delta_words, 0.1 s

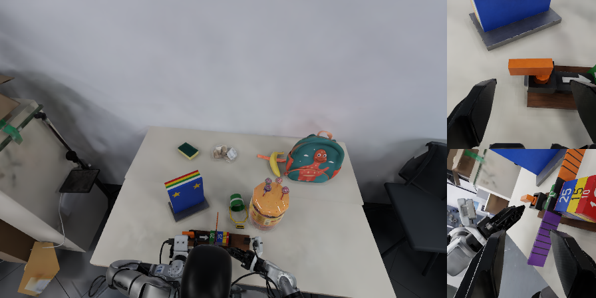R 51 917 266, -84 18 51, 36 88 29, 37. L -126 954 311, 6 53 85, 100 -3 -6, 67. Camera 1030, 2 77 64, 100 -3 0

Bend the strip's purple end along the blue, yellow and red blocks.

R right 16 up 7 away 11 tipaway 5 ccw 7 tipright 8 close 1 L tipaway 0 open 1
